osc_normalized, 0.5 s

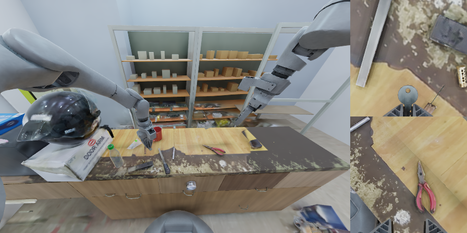R 471 -300 335, 17 20 -97, 76 -64 0, 32. L 537 210 70, 3 2 -100, -67 74 -1, 6. Base. Camera 47 27 636, 84 -1 -54, -1 -100 0

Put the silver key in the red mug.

[0.000, 0.000, 0.000, 0.000, 0.000, 0.000, 0.44, 0.442, -0.083, 0.299, 0.080, -0.195, -0.447, 0.96, 0.000, 0.000, 0.000]
